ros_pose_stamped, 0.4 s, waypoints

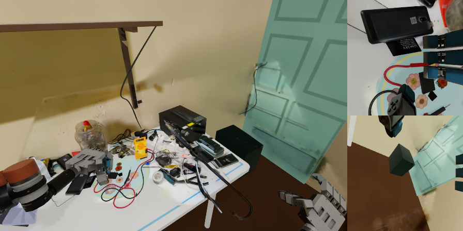R 565 -517 -8, 70 10 -70, -11 99 3, 141, tips -102 -34 150, -164 -201 127, -135 -219 125, -105 -236 123. L 626 322 22, -13 3 -99, 94 32 -11, 34, tips -100 66 135, -97 112 133, -70 127 131, -42 138 125. Base. Camera 124 -1 655, 86 1 -51, 0 -100 -1
right_pose: {position: {x: 0.5654, y: -0.5171, z: -0.0082}, orientation: {x: -0.043, y: 0.922, z: 0.035, w: 0.383}}
right_gripper: {position: 0.1413}
right_thumb: {thumb_x: -0.1017, thumb_y: -0.0338, thumb_z: 0.1495}
right_index: {index_x: -0.1639, index_y: -0.2005, index_z: 0.1270}
right_middle: {middle_x: -0.1348, middle_y: -0.2190, middle_z: 0.1247}
right_ring: {ring_x: -0.1051, ring_y: -0.2365, ring_z: 0.1229}
left_pose: {position: {x: 0.6257, y: 0.3223, z: 0.0220}, orientation: {x: -0.582, y: -0.811, z: 0.027, w: 0.061}}
left_gripper: {position: 0.0340}
left_thumb: {thumb_x: -0.0997, thumb_y: 0.0658, thumb_z: 0.1354}
left_index: {index_x: -0.0969, index_y: 0.1117, index_z: 0.1334}
left_middle: {middle_x: -0.0703, middle_y: 0.1269, middle_z: 0.1315}
left_ring: {ring_x: -0.0417, ring_y: 0.1379, ring_z: 0.1246}
base: {forward: 0.0000, left: 0.0000, turn_left: 0.000}

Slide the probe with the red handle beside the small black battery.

right_pose: {position: {x: 0.5653, y: -0.5174, z: -0.0083}, orientation: {x: -0.042, y: 0.922, z: 0.035, w: 0.383}}
right_gripper: {position: 0.1415}
right_thumb: {thumb_x: -0.1017, thumb_y: -0.0336, thumb_z: 0.1496}
right_ring: {ring_x: -0.1053, ring_y: -0.2368, ring_z: 0.1227}
left_pose: {position: {x: 0.6130, y: 0.3274, z: 0.0219}, orientation: {x: -0.578, y: -0.813, z: 0.032, w: 0.060}}
left_gripper: {position: 0.0364}
left_thumb: {thumb_x: -0.0996, thumb_y: 0.0663, thumb_z: 0.1351}
left_index: {index_x: -0.0976, index_y: 0.1129, index_z: 0.1341}
left_middle: {middle_x: -0.0709, middle_y: 0.1280, middle_z: 0.1321}
left_ring: {ring_x: -0.0416, ring_y: 0.1377, ring_z: 0.1244}
base: {forward: -0.0002, left: 0.0001, turn_left: 0.000}
